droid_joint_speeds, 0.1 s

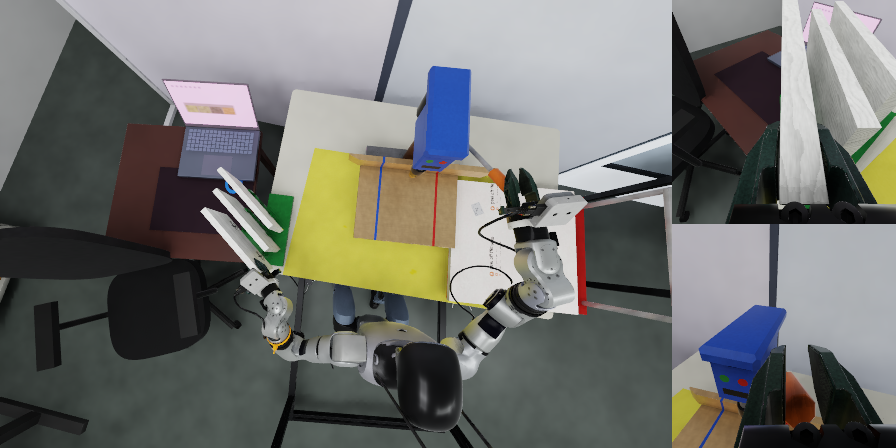R joints -119 -48 22 35 61 68 -13, 430 -133 453, 98 20 -5, 21 -98 8, 17. L joints 16 51 72 -27 -97 67 56, 177 445 171, 60 69 -41, 75 -66 -1, 18. Camera 234 196 884, 13 2 -99, 12 -99 0

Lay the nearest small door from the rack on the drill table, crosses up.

[0.00, 0.00, 0.00, 0.00, 0.00, 0.00, 0.00, 0.80, -0.12, 0.43, 0.23, 0.18, 0.01, -0.08, 0.01, 1.00]
